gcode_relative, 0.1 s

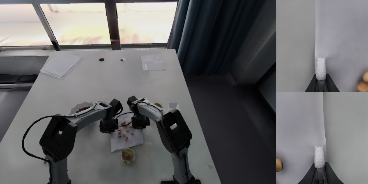R 317 -96 20, -4 -2 -100, 9 -100 2, 8. L 301 86 20, -5 1 -100, 10 -100 -2, 8. Camera -71 -62 857, 63 -2 -78, -4 -100 0

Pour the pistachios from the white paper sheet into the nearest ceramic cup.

T1 G91 G1 X-0.5 Y2.2 Z7.5 A1.0 B0.0 C0.0 S0.0
T2 G91 G1 X-0.1 Y-2.4 Z7.0 A-0.6 B-0.1 C0.0 S0.0
